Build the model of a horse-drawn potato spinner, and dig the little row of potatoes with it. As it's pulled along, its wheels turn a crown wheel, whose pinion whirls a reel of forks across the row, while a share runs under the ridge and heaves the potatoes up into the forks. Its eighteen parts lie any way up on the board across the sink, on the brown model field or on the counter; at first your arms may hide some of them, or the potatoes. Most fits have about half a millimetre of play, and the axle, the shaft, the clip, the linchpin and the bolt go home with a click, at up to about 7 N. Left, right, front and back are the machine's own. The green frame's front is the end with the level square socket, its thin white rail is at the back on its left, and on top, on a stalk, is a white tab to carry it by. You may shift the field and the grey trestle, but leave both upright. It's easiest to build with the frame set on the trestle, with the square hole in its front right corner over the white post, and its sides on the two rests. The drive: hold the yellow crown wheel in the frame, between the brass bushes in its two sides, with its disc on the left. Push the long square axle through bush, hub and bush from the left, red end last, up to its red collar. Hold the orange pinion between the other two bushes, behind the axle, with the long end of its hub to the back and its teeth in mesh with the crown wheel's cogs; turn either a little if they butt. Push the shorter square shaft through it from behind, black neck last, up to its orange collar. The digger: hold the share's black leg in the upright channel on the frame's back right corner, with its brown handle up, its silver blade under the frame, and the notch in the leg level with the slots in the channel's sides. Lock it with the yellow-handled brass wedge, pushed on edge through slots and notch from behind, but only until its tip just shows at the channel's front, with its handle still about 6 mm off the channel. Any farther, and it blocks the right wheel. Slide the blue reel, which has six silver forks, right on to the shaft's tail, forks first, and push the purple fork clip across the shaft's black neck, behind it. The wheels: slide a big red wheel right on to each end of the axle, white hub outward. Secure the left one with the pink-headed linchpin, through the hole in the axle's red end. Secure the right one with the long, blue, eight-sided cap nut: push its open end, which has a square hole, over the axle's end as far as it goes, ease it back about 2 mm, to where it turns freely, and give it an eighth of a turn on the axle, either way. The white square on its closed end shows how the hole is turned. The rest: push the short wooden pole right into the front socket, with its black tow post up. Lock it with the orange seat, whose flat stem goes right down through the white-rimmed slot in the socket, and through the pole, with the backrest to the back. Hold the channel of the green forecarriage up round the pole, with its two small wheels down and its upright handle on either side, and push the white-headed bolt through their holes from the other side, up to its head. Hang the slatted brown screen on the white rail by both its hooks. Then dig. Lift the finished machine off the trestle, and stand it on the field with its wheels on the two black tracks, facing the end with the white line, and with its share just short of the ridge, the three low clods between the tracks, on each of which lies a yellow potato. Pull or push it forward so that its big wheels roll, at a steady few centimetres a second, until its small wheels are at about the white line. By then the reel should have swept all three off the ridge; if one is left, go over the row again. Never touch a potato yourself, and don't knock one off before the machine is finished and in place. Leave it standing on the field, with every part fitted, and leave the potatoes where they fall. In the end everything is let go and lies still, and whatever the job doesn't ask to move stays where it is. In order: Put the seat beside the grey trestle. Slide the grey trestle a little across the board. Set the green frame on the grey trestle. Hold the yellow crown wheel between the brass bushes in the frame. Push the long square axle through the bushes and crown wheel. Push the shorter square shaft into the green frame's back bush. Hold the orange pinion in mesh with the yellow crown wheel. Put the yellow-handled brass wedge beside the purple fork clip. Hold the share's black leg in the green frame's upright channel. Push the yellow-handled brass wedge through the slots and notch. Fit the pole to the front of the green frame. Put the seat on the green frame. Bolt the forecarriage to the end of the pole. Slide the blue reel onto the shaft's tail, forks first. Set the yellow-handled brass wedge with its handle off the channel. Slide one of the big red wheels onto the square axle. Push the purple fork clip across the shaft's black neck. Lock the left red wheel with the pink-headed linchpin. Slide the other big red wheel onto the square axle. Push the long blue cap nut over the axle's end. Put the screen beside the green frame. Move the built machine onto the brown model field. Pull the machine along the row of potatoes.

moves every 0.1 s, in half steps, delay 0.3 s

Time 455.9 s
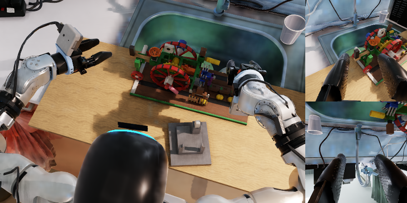C562 R555666364508553585400499510043e570642284 L471667377576528559563494422042e420650306

hold
hold
hold
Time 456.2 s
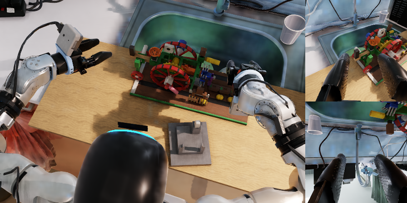C562 R555666364508553585400499510043e570642284 L471667377576528559563494422042e420650306

done
